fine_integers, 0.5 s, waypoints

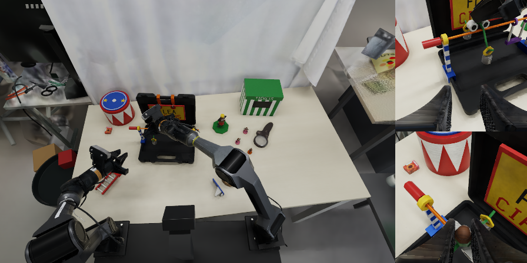R 439 144 176, 58 51 -64, 65 -76 0, 15. L 286 262 181, 78 -41 -47, -46 -89 0, 28. Camera -112 -33 950, 54 -3 -84, -5 -100 0
43899,14395,17554,-24347,-9058,-11478,1525,28636,26249,18120,24306,-5875,14572,2842

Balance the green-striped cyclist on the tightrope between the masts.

44009,14475,16683,-24344,-9046,-11470,0,28633,26246,18119,24306,-5878,14571,2908
